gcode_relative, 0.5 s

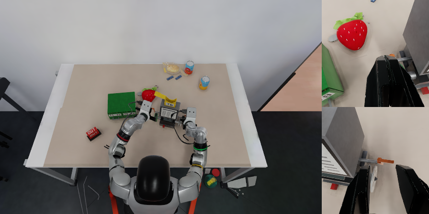R 403 -155 142, 77 5 -63, -1 -100 -9, 30. L 446 53 146, 81 -28 -51, -34 -94 -2, 0. Camera -108 -15 1107, 51 1 -86, 5 -100 2

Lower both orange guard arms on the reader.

T1 G91 G1 X2.2 Y-2.0 Z-0.5 A-2.0 B-0.2 C0.6 S17.4
T2 G91 G1 X0.0 Y0.0 Z0.0 A0.1 B0.0 C-0.1 S0.2
